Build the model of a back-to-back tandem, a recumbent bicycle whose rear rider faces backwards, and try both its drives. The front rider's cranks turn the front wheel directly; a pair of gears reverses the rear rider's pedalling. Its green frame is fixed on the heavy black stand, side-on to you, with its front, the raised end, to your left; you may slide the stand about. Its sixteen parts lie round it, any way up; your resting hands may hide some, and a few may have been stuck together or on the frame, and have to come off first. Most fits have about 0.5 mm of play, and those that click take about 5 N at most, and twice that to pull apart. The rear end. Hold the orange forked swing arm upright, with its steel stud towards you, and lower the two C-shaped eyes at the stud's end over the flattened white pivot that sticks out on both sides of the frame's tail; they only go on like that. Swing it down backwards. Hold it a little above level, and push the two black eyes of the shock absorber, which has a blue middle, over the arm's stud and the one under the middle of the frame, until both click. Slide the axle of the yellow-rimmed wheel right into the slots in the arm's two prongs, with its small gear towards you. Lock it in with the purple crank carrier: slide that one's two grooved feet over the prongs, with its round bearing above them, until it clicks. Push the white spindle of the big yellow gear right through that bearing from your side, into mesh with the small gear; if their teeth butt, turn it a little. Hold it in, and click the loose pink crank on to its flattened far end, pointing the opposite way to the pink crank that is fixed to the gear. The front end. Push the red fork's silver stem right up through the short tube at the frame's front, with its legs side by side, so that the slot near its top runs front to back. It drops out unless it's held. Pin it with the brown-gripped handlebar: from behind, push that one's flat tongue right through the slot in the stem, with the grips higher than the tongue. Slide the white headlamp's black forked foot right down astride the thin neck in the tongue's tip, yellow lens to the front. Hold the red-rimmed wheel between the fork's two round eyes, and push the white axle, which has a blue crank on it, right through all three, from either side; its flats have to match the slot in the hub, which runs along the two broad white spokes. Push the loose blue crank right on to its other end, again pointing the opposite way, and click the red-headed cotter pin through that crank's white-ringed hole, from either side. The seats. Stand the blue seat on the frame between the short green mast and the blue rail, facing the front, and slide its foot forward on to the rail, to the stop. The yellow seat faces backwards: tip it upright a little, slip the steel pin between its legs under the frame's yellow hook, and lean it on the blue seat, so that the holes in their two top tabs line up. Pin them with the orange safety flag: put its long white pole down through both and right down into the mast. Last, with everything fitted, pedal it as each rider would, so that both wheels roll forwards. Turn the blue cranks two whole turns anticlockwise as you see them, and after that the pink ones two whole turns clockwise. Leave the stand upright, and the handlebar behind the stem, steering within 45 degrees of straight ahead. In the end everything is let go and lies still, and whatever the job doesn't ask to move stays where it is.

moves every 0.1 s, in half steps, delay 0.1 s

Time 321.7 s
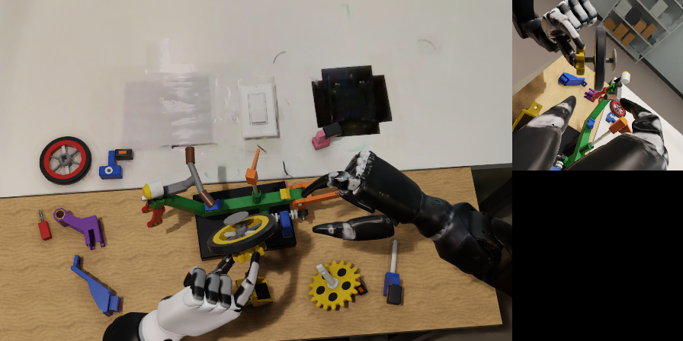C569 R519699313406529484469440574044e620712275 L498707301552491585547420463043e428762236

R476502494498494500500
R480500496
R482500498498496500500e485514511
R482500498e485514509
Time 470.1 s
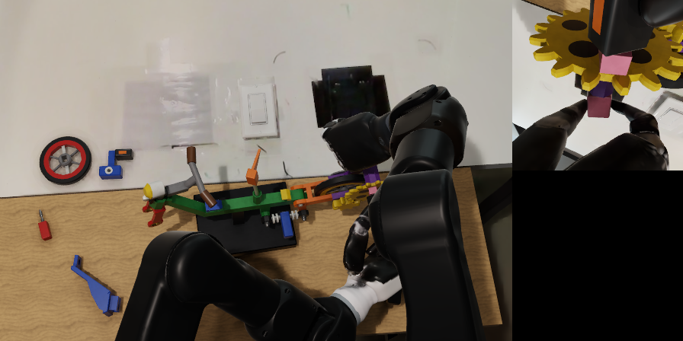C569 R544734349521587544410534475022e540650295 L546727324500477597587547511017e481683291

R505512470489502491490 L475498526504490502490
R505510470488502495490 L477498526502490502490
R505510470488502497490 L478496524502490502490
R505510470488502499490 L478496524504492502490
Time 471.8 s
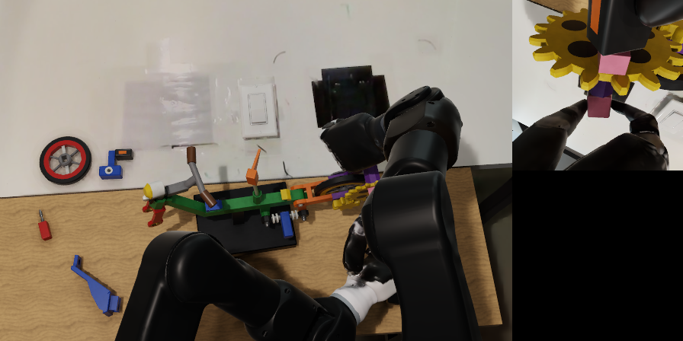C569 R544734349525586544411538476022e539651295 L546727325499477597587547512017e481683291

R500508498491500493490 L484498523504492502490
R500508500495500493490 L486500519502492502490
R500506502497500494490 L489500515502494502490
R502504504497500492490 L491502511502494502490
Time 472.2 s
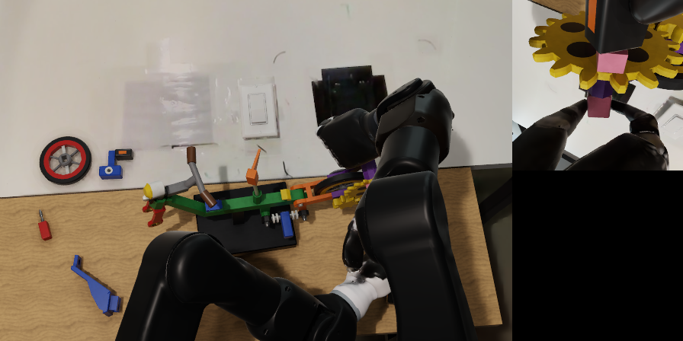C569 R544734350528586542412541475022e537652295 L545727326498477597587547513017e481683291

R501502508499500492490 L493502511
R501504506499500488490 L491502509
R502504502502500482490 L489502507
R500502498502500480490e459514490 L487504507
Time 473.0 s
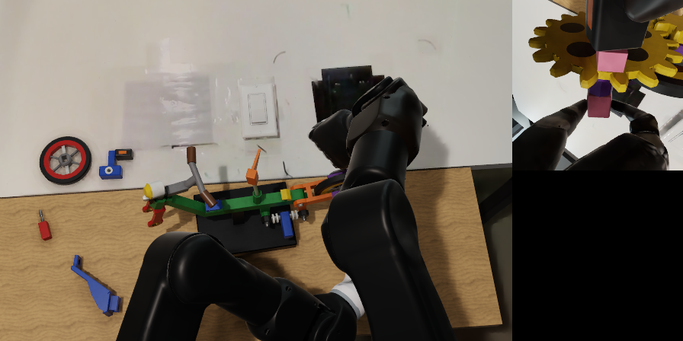C569 R544735351539582542418552474022e531655294 L545728327496476597587548515017e481684291

R506500501493502531490 L503494508
R506502501497504514490 L497498508
R504500500500504498490 L491504505
R502500498501502486490 L489504505
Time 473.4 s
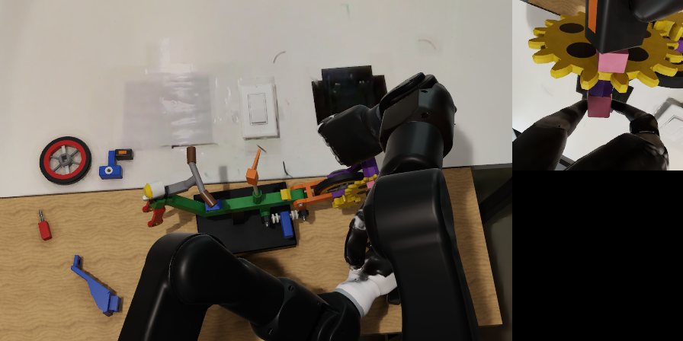C569 R544735351527588539412539474022e539654297 L546727327496477597587547515017e482684291

R498498500503498484490 L489504505
R496498500503498490490 L489502505
Re482508496 L491500505
Re488508499 L491500505
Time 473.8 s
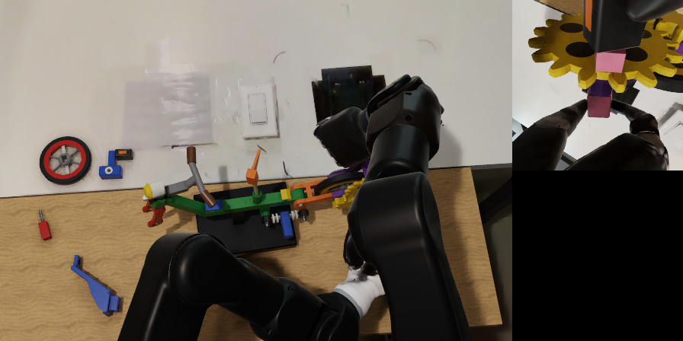C569 R544735351533585541415546475022e536654295 L545727327496476597587548515017e482684291

L491500505
L493500505
L495498506
L495500506
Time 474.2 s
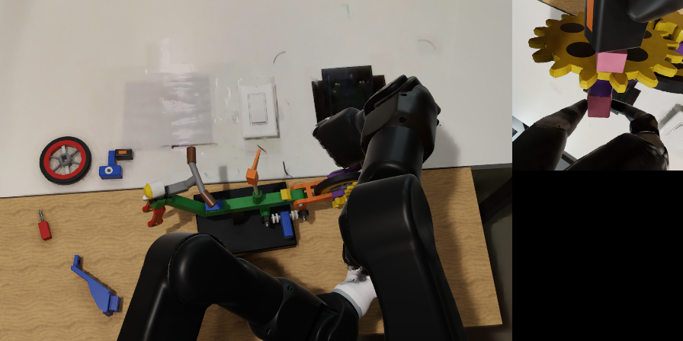C569 R544735351534585541415546474022e534654295 L545727327496476597586548515017e482684291

L496500504
L496500504
L496500504
L496500504
L496500504
L498500504
L498500504
L498500504
L498500504
L498498504
R500502498 L495498506
R501504494 L495498506
R503506492 L493498507
R505506488 L493498509
R507506487 L491498511
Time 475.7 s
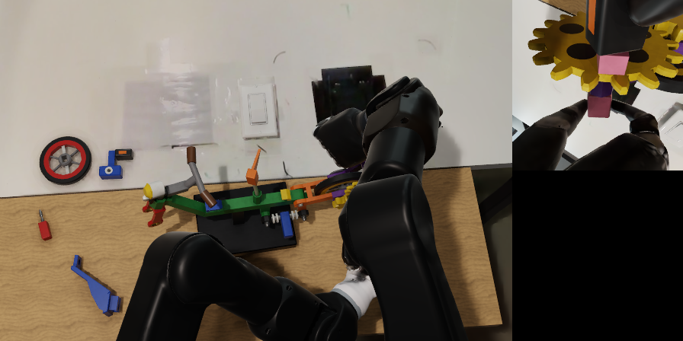C569 R544735351533584543415546474022e534654295 L545727327497477597586548515016e481683291

R507508485 L489496513
R508512483 L487496515
R510514479494502497490 L484494517
R510516475494502497490 L482494520
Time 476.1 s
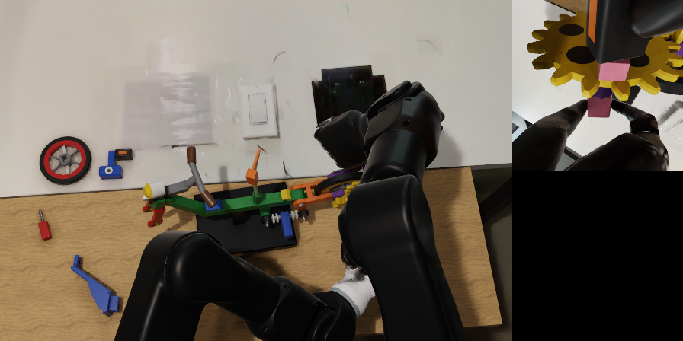C569 R544735351532584544415546475022e534653295 L545727327498477597587548513016e480683291

R511518473494504497490 L480494522
R510516475492504497490 L482494522
R510514475490502497490 L482494520504494500490
R510512475490502499490 L482494520504494500490
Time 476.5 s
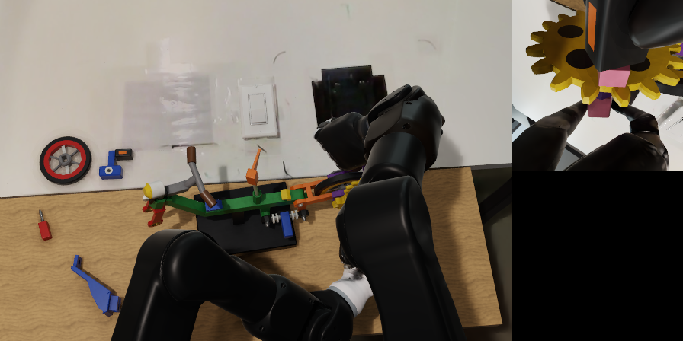C569 R544735351533582546415547476022e533653294 L545727327499478598587548512016e479683291

R510512475490502499490 L482494520504494500490
R510514475490502497490 L482496520502494500490
R508514475490502497490 L484496521502492500490
R510514475490502497490 L484494521502492500490
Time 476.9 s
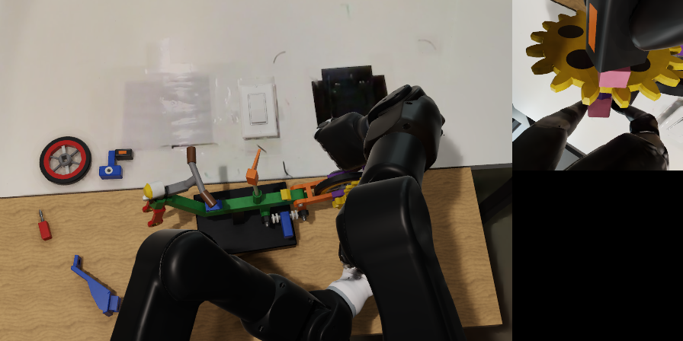C569 R544735351532582546415547476022e533653294 L545727327499478597587548512016e479683291

R510512475490504499490 L484494521504492500490
R510512475490504499490 L482496520502492500490
R510512475490502497490 L482496520502492500490
R508514475490502497490 L484496521502492500490
R510514475490502499490 L484496521502492500490
R510512475490504499490 L484496521502492500490
R508508481490504497490 L486496517502492500490
R505506486490502497490 L491498513504492500490
R505502492490502499490 L493500509504492500490
R502498496492502499490 L498500504502494500490
R502496504 L500500502
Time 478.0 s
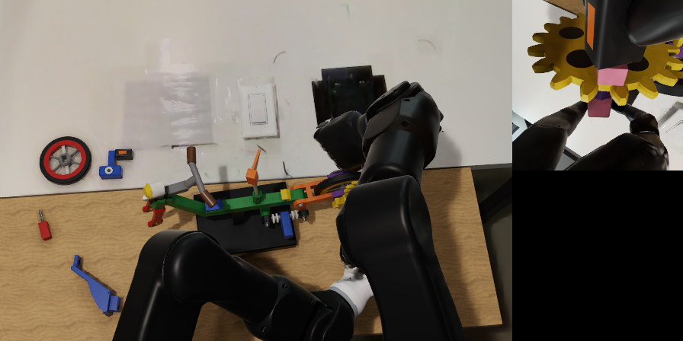C569 R544735350533584543415547475022e533653295 L545727327498477597587548513016e480683291

R499494506 L504502498
R501496506 L504502498
R501498506
R499496508
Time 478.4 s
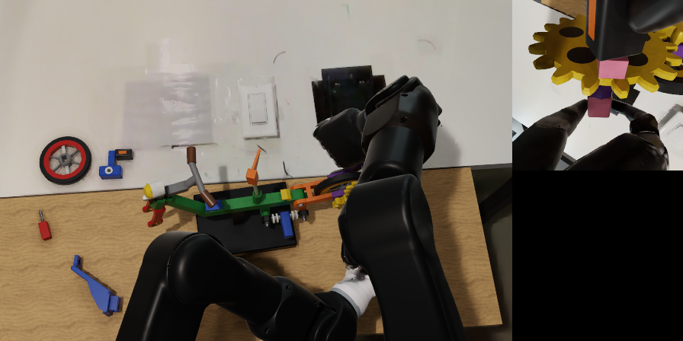C569 R544735350534585540415546474022e534655295 L545727327496476597586548515016e481683291

R499494512
R497492514
R497492514
R499490514
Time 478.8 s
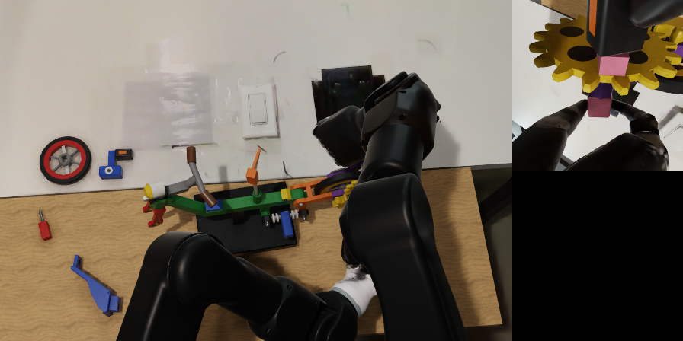C569 R544735351534586539415546474022e535655296 L545727327496476597586548516016e481683291

R499490514
R497492512
R497492512
R497490512
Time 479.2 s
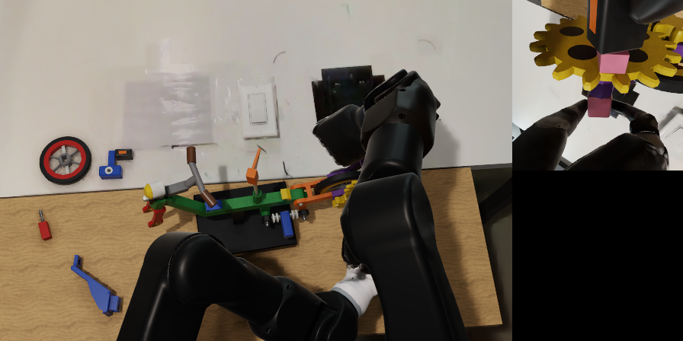C569 R544735351534586538415546473022e535656296 L545727327495476597586548516016e482683291

R497490512
R497492512
R497492510
R497494508
R499496506
R500496504
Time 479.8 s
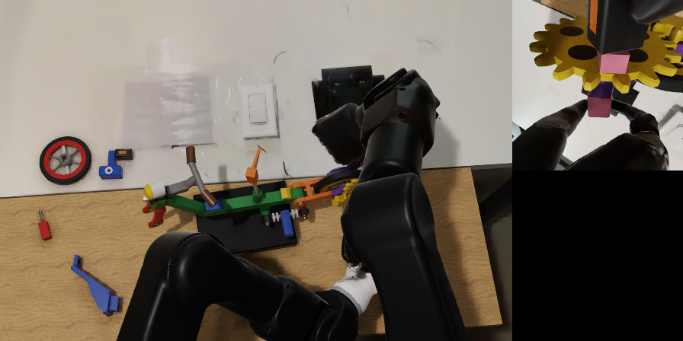C569 R544735351534586539415545473022e535656296 L545727328495475597586548517016e481683291

R500496504
R498496504
R498496504
R498498504
R500498504
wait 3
R498498502
R498498500 L502498498
R500498500500498500529 L502498498500500500522
R500498500500498500529 L500500500500500502522
R498500500500500502516 L500498500500500502511
R507514485492504499505 L502494502
R512520481490504499500 L502496502
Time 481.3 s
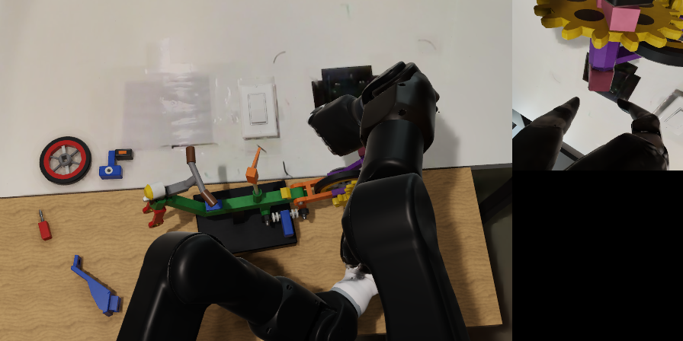C569 R542731354531584544415546473038e535654296 L544727327495476597586549517026e481683291

R508516483492504499500
R507514489
R503510492
R503506494
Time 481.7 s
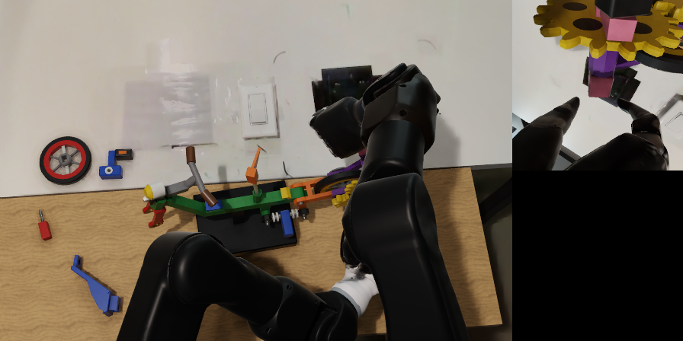C569 R542732353532585542415545474038e535655296 L544727327495476597586549517026e481683291

hold
hold
R491476489 L496516478
R482452478 L490532457
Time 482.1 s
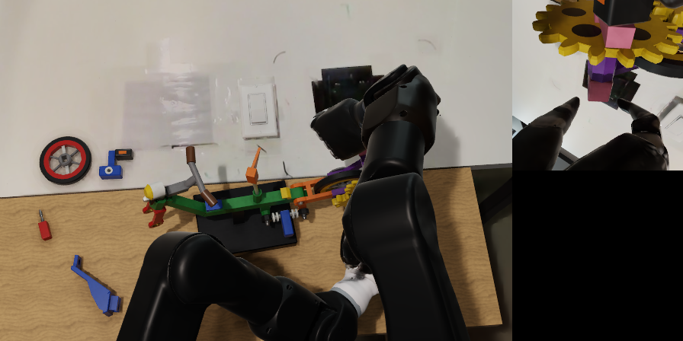C569 R543733352533586540415545474038e534654295 L544727327494475597586548518026e481684291

R487442491507496491500 L490536457488502495500
R495440512516492481500 L496534461477502488500
R506452523519490474500 L492518477472500481500
R517456530521490468500 L491508485468500477500
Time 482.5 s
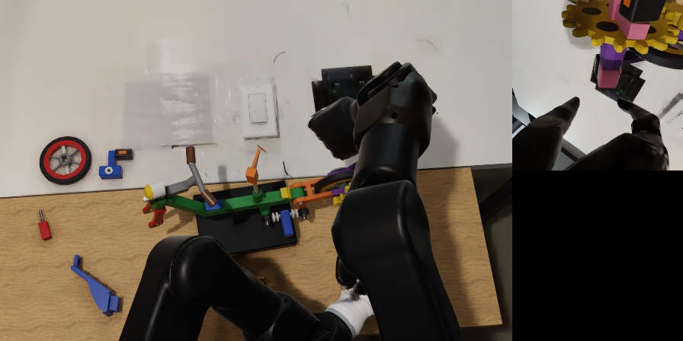C569 R543725351539581544419553474038e531650292 L543733320495484599588546512026e480688291

R519456534521488466500 L487500491468500475500e442516515
R517456534521488466500 L489496491468500475500e441520513
R519454534521490466500 L487494491466498473500
R519450534521490466500 L485488491466498473500
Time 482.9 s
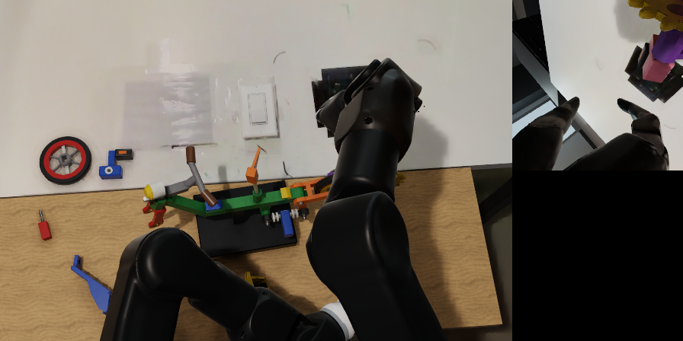C569 R550717358555561557438576479038e524650288 L541733317495510599595531501026e470690294

R519448534521490466500 L483482492471500471500
R521446532521490466500 L480478494473500469500
R521444530519492466500 L474476496471498469500
R523444528519492466500 L472472497471496469500
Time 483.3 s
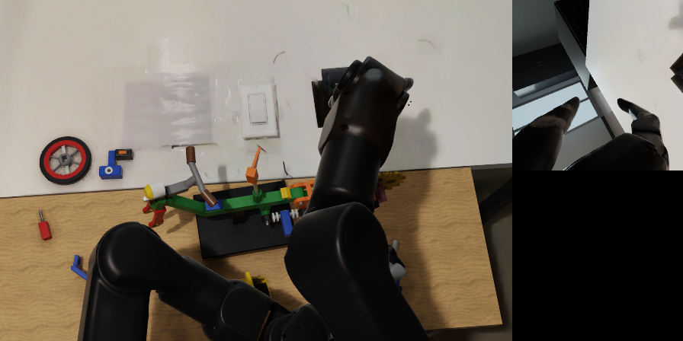C569 R556707364564538567459590487038e520651286 L539730314501531595599512496026e459692295

R523444528519492464500 L466468503475496470500e422532495
R524446526517494463500 L459468504475496468500e417542490
R526448523515494463500 L447472507473492467500
R528450521514496463500 L441472509475492468500
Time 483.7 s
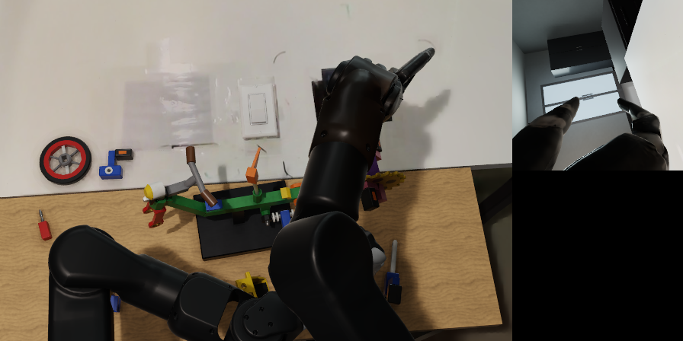C569 R561696369567515573481598498038e516653285 L533724314507545589600492496026e446696294

R526454519513496465500 L433470512479490466500e406548471
R527458517513496465500 L424474513479490468500e405558463
R517474512506498476500 L443490509484492478500
R517480508504498480500 L441492511486490483500
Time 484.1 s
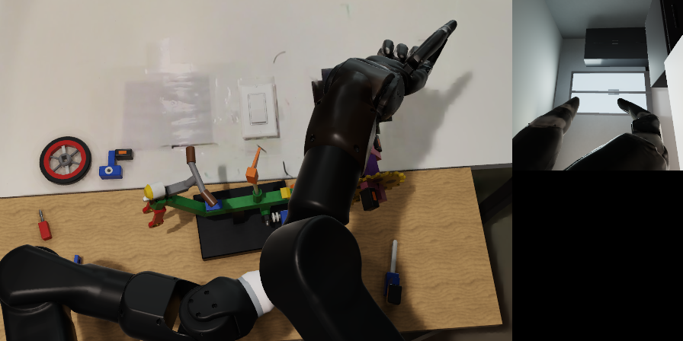C569 R567686372566490574507600507038e514657285 L519718317513556582595470505026e428703288

R523472510506498474500 L433490508484490478500
R519470510508498475500e491528505 L435486508488490479500e436544456
R521478508506500476500e493532507 L427492509486488479500e435554448
R520482506504500476500 L431496504484490476500
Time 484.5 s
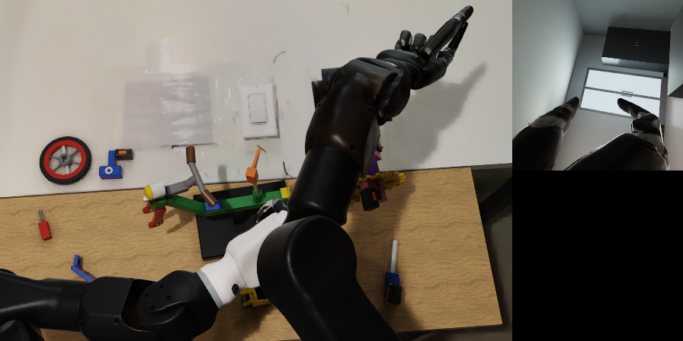C569 R572679374563477574521597512038e514660286 L510715317517560578591459511026e418708282

R518486506502500478500 L436498502488492481500
R512490505501500484500 L451498503493492487500
R512490503503500486500 L462496502495492487500e475534466
R512490503503498486500 L468496499493496487500e481538466
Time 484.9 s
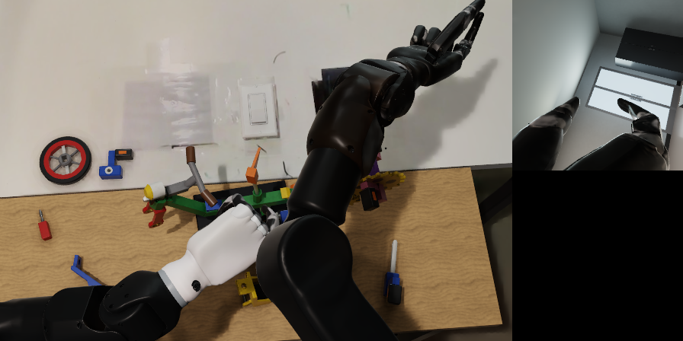C569 R575676375560467573534593514038e513664287 L500714317521563575585450518026e408713274

R512492501501500488500 L470500497493496487500
R510494501501500492500 L474500500495496489500
R506494503501500492500 L480500500495496491500
R506494503501500492500 L480498500497496494500
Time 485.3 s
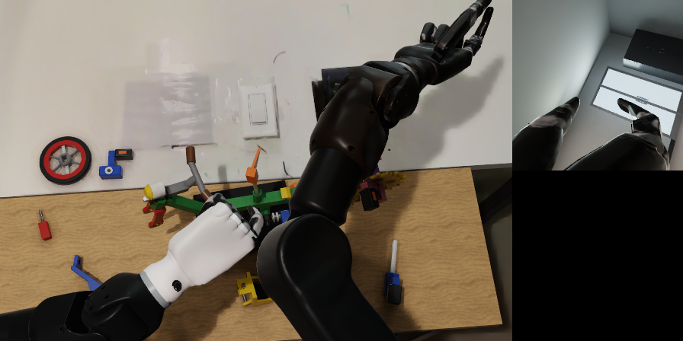C569 R577674375557461572541590516038e514665288 L495714317525564572580445522026e405718269

R506496503501500492500 L482496500497498494500e494522481
R506494503501500492500 L482496500497498494500e494524481
R506494501501500494500 L484498500497496494500
R504496500 L492500499
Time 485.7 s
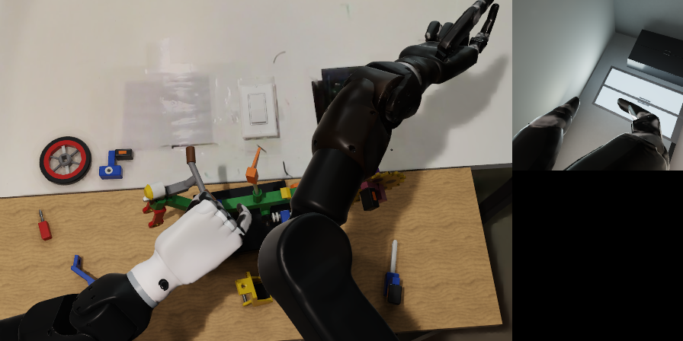C569 R578673376555459572545588516038e514666289 L492713317526564572578442524026e403720267

hold
hold
hold
R514486501504500482500 L472490497496496484500
R530474503505502466500 L448480495491494469500
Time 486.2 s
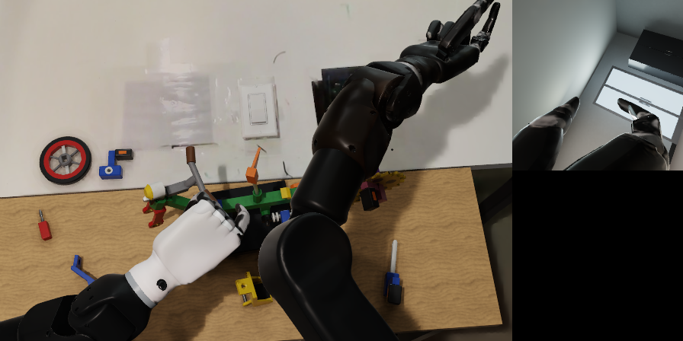C569 R578672376554456572548586517038e514667289 L492713317528564571576440524026e403722265

R538482500502504462500 L434476500489490463500
R540490500500504462500 L436478500491488463500e478544436
R541492496500504462500 L440480500491490463500e490552439
R541494496500506462500e520564522 L444480501490490461500
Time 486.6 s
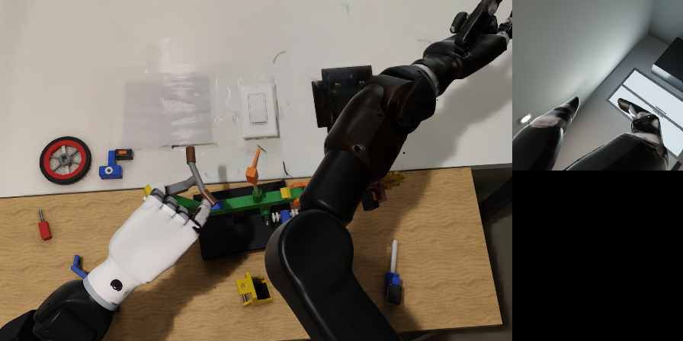C569 R584665376538440571571567520038e516675292 L479706316543559569555423532026e396727253

R537498493500506462500e520570520 L444484501489490463500
R532506497498502460500 L443484503491490463500
R531514495496502461500 L439488504491488463500e513552449
R531514491496504461500 L439492504489488463500e521558452
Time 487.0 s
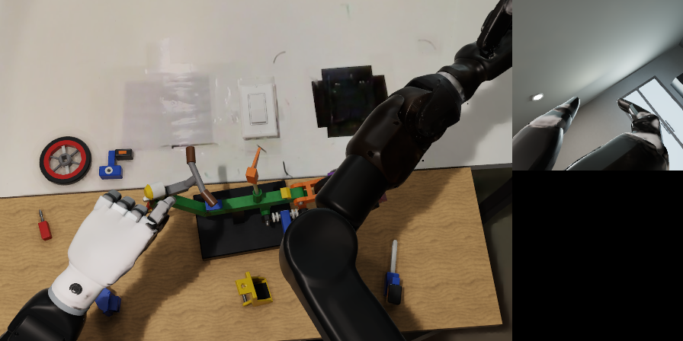C569 R590663376520431570587545519038e520686296 L469701316553550568531413539026e396734244

R525510488498502462500e531574513 L442496503488490461500
R521514490496500461500e535582509 L440502502488490461500
R515526489494500461500 L436504502489490463500
R515532487494498461500 L436510502489490463500e528548454
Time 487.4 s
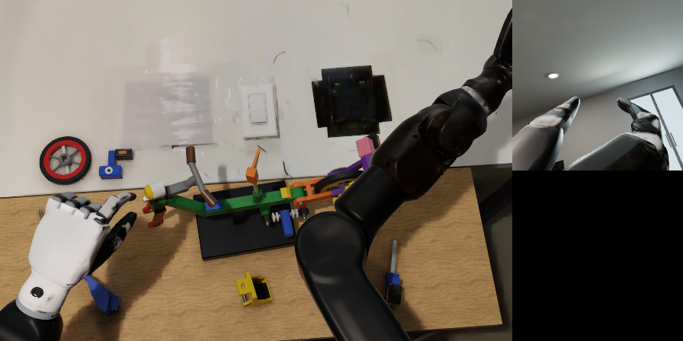C569 R591661374502428570596521520038e525697298 L460700315562541567509411546026e398741236

R509528485494496461500 L434514500487488463500e536552457
R506526480496498461500e541584496 L436518498488490461500
R498528478495496463500e541590488 L436522496487490463500
R492542479490494461500 L436526496487490465500
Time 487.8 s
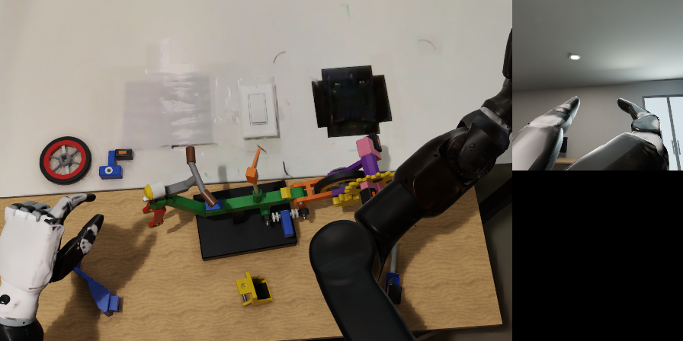C569 R591663370480431570597495523038e531709298 L447701315567529568483416552027e402749228

R492546475489494463500 L462518496492494479500
R491540469491494463500 L484512500497496494500e519518494
R483536464491492463500e547584472 L498504502e520514504
R481538462491492463500e554590465
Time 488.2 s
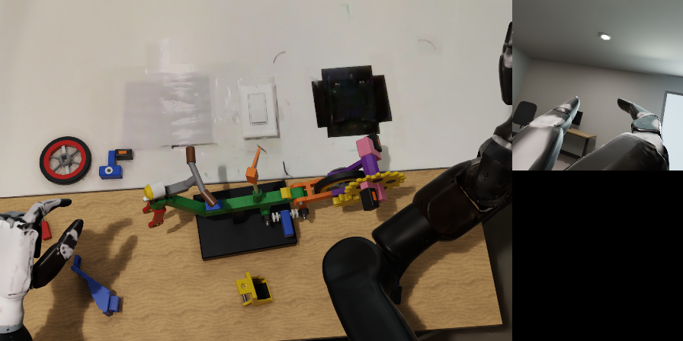C569 R586669364456444571590469531038e539724294 L441704314568523569471422555027e405752223

R479554462488492461500
R482558458487494463500
R478550452489494463500
R473544447492494461500e553572451
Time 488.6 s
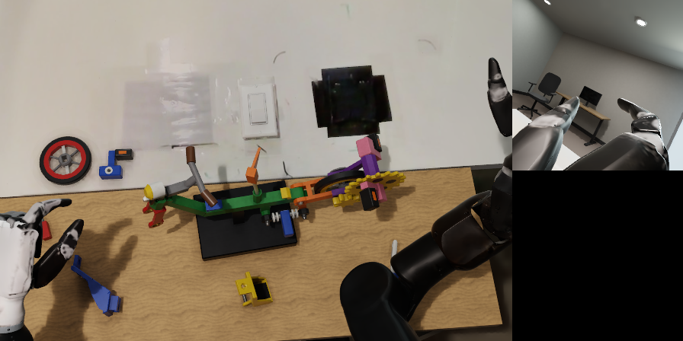C569 R581677358441461571578452539038e546736288 L441704314568523570470422555027e406753223

R473544445494496461500e559574445 Le516510505
R477556446490496461500 Le518512506
R489542465490498477500
R489534463494498477500
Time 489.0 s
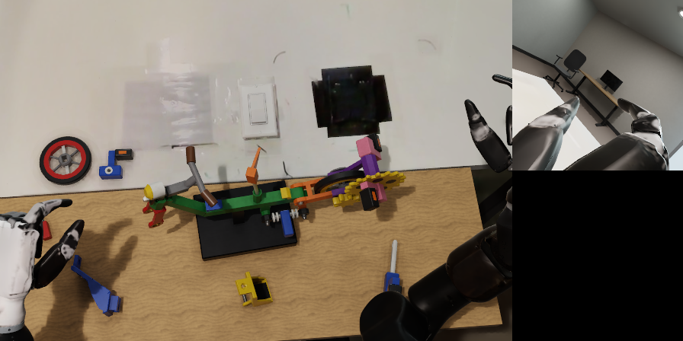C569 R575686347430483570561435545038e555748279 L441704314568523569470422555027e408754224

R474534451495496471500e547544450
R480526458496498476500e549540452
R488536461494498477500
R488532459494498477500
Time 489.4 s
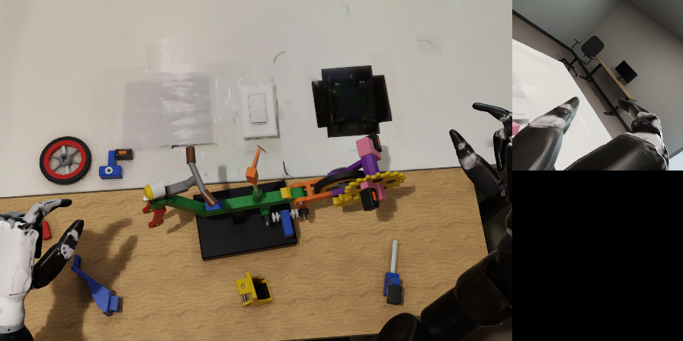C569 R570690339426496567549427548038e562754272 L441704314568523570470422555027e409755224

R484528460496498478500 Le516510505
R487520471498498484500e536522463 Le516510505
R490516475497498488500e538520463
R494516477497498490500
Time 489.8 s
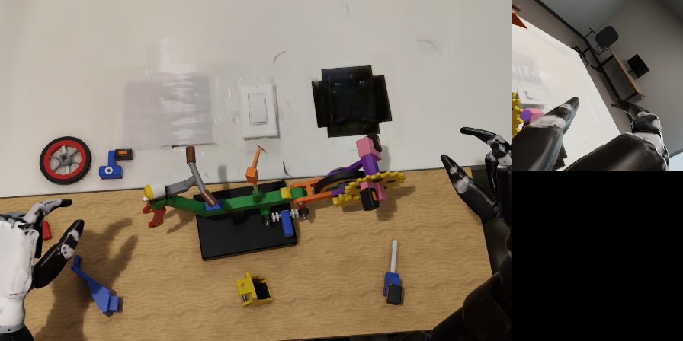C569 R566694333425507565537423552038e567757267 L441704314568523570470422555027e410756224

R498514482499500490500
R495510486501500492500
R493506485501498494500e524508478
R493506485501498494500e528508477
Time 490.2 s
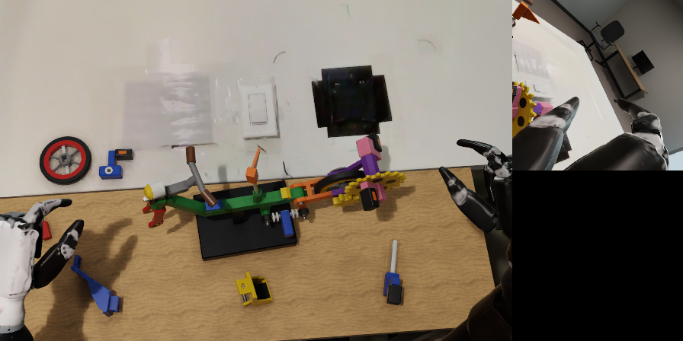C569 R566696330425511566534421552038e570759263 L441704314568523570470422555027e410756225

R497508486499500494500 Le514508505
R499508488499500494500 Le514508505
R497502492
R498500496
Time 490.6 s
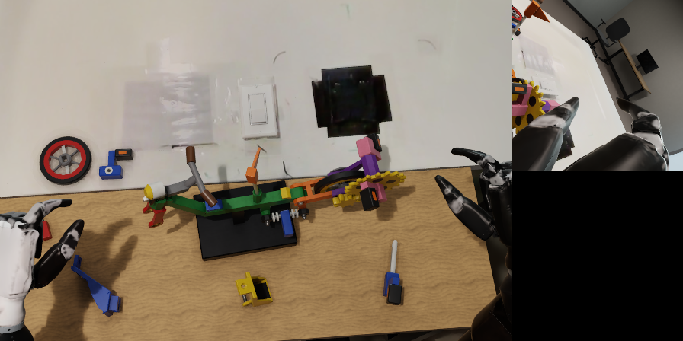C569 R565697328426514565530420552038e573760260 L441704314568523570470422555027e412757225

hold
hold
hold
L526504496499510510500
L553506495498520520500
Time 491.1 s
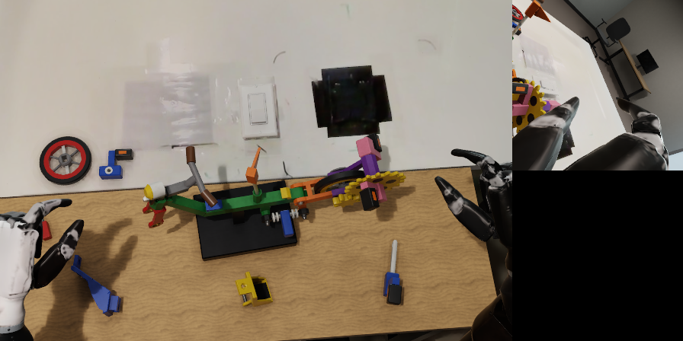C569 R565697327426514565530420552039e573760260 L442704314569524568472421555027e411756226

L569510492498526524500
L571512493500526526500
L549508495500516518500
L549510493499516516500
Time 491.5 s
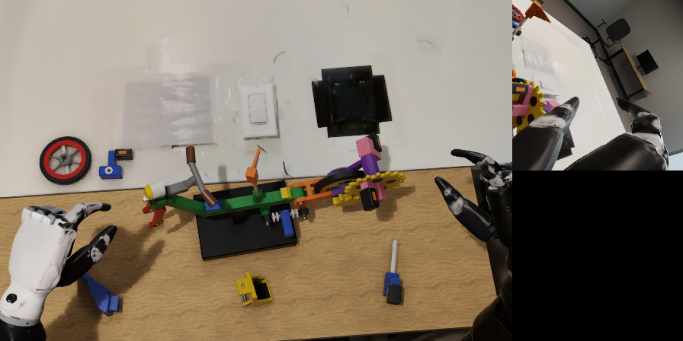C569 R565697327425514565530420552039e573760260 L453706313574535558492420559027e409754229

L561520490498522518500
L555516489500520516500
L553518491499518516505
L561524488498522518505
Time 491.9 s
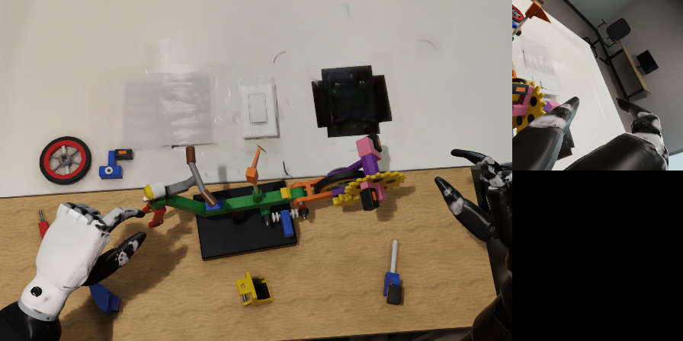C569 R565697327425514565530420552039e573760260 L464710311576543548508420560027e409752233

L557520487500520516500
L557522489501518514500
L564526486500522516500
L562526486499522516500
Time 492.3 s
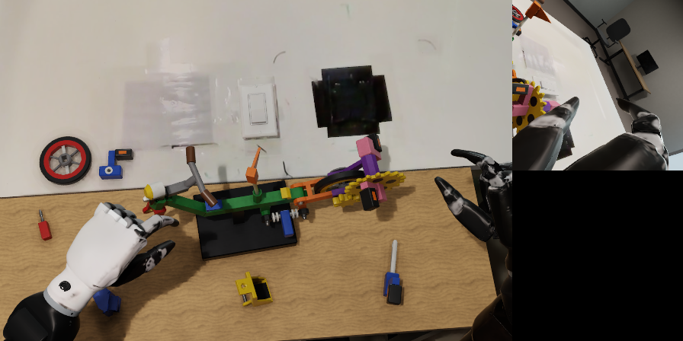C569 R565697327425514565530420552039e573760260 L475715309576553538525422558028e409751238

L561526488500520516500
L566528486502520516500
L562524484503520514500e501484532
L562522486504520516505e498478538
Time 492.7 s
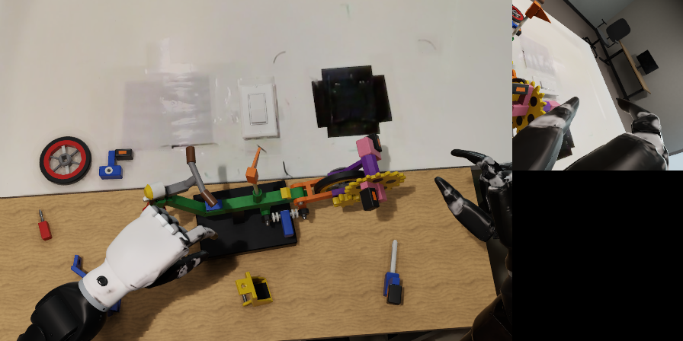C569 R565697327425514565530420552039e573760260 L487720306574561528542426553028e412750244

L566526486506522519505
L555522489504518516500
L559520489506518517500
L567522490508520519500e515472554
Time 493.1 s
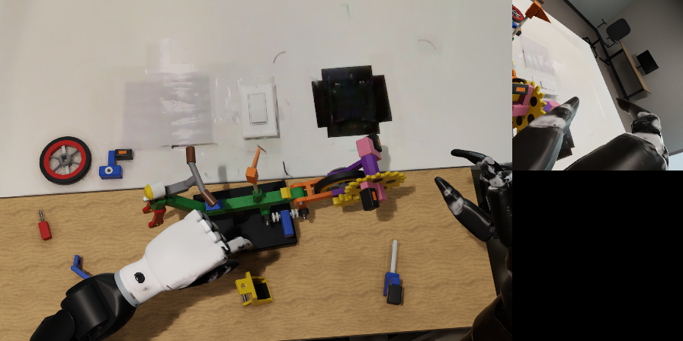C569 R565697327425514565530420552039e573760260 L499726304568570521558431543030e414746253

L561518490507520515500e507466551
L559518493508518517500
L564522498510518519500
L561516496509518515500
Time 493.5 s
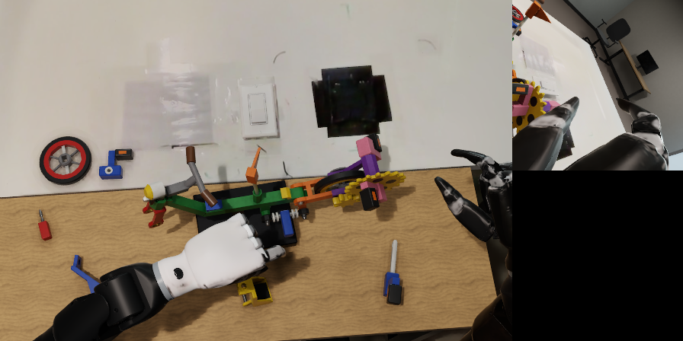C569 R565697327425514565530420552039e573760260 L510730303562576518569436533030e417742261

L563516496509518515500e525460557
L568522498508518517500e528450561
L564522498508518517500
L566524498508516517500
